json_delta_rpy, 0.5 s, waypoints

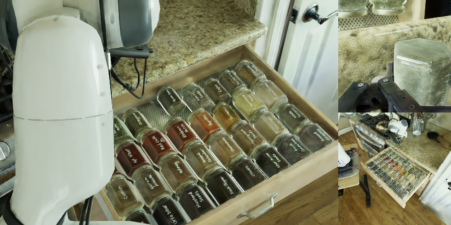R 635 97 55, -15 45 -88, -43 77 47, 60. Camera -213 -115 852, 67 -1 -74, -1 -100 0

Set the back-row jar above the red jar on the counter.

{"arm": {"position": {"x": 13.2, "y": 4.0, "z": -12.8}, "rotation": {"roll": 0.2, "pitch": -0.3, "yaw": 0.5}, "grip": 0.22}}
